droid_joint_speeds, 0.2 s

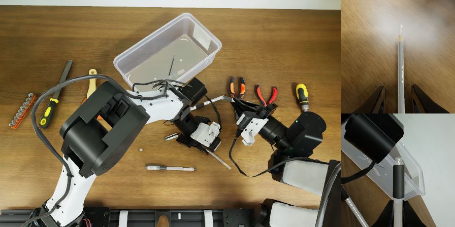R joints -17 84 9 59 -58 -64, 304 -186 142, 72 68 -15, 53 -40 75, 10. L joints -45 130 77 -31 49 81, 207 -124 13, -47 -60 -65, -79 61 0, 26. Camera 39 -1 747, 36 -1 -93, 1 -100 1

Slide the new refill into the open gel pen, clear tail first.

[0.00, 0.00, 0.00, 0.00, 0.00, 0.00, 1.00, 0.00, 0.00, 0.01, -0.02, 0.00, 0.00, 0.72]
